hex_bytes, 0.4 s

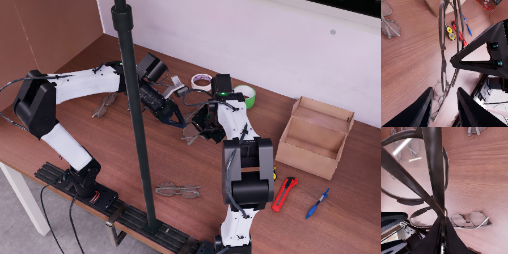R 30 833 788, -34 84 42, 72 52 -46, 5. L -31 815 806, 72 67 -19, 29 -53 -80, 30. Camera 1021, 0 72 70, 100 0 0

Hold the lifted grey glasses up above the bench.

7FE7FD802800800800FFF7E480C91D7A67FF7FAAED
